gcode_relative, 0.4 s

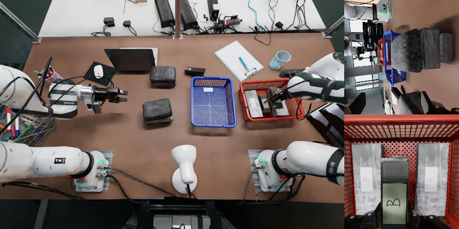R 339 -561 142, 0 2 -100, 5 -100 -2, 42. L 353 301 185, 5 -94 -33, 0 33 -94, 88. Camera -11 34 933, 32 2 -95, 0 -100 -2

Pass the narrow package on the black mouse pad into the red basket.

T1 G91 G1 X0.4 Y0.0 Z-42.0 A0.0 B0.0 C0.0 S1.8
T2 G91 G1 X-23.9 Y-15.4 Z-28.9 A0.2 B0.2 C0.4 S88.8
